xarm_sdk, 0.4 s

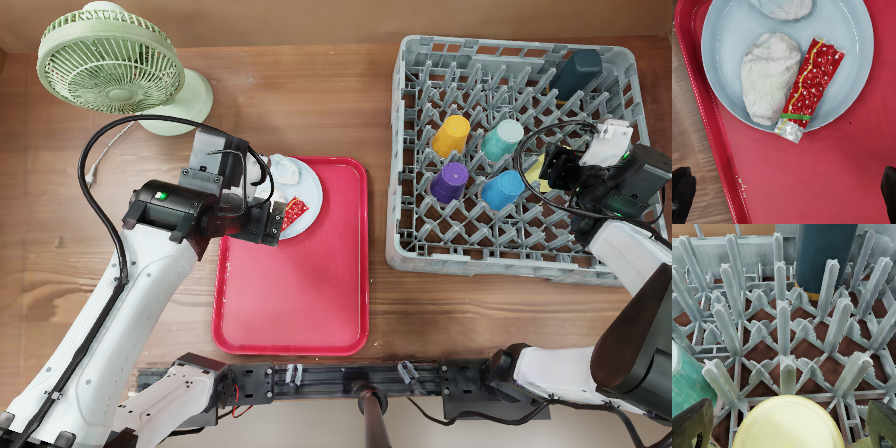R 403 -411 126, 85 -14 -51, -17 -99 0, 73. L 276 173 169, 31 -9 -95, -27 -96 0, 93. Camera 65 30 783, 30 0 -96, -2 -100 -1
right.set_servo_cartesian([403.2, -411.4, 126.4, 179.8, -59.4, -9.4])
right.set_gripper_position(653)
left.set_servo_cartesian([276.3, 173.5, 169.2, 179.9, -18.9, -15.4])
left.set_gripper_position(836)

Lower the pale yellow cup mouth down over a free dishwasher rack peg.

right.set_servo_cartesian([365.1, -372.3, 208.2, 180.9, -60.1, -10.6])
right.set_gripper_position(848)
left.set_servo_cartesian([276.4, 173.5, 169.3, 179.9, -19.0, -15.4])
left.set_gripper_position(845)
